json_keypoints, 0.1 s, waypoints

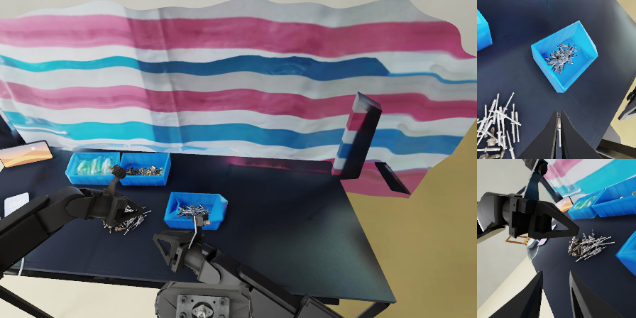R 355 156 111, 46 89 -7, 65 -39 -65, 27. L 428 230 100, 27 -71 -65, -61 -65 45, 3. Camera 4 -29 883, 62 1 -79, 5 -100 3
{"right": {"points": [299.5, 50.0, 118.9, 339.3, 165.5, 125.9, 370.2, 147.0, 95.3]}, "left": {"points": [395.5, 314.8, 178.5, 420.9, 222.2, 105.6, 435.0, 237.2, 95.2]}}

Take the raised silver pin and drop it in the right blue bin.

{"right": {"points": [310.8, 68.4, 112.1, 352.2, 183.4, 118.6, 381.9, 164.5, 85.9]}, "left": {"points": [381.9, 309.8, 187.0, 408.2, 211.3, 122.8, 421.8, 222.9, 113.8]}}
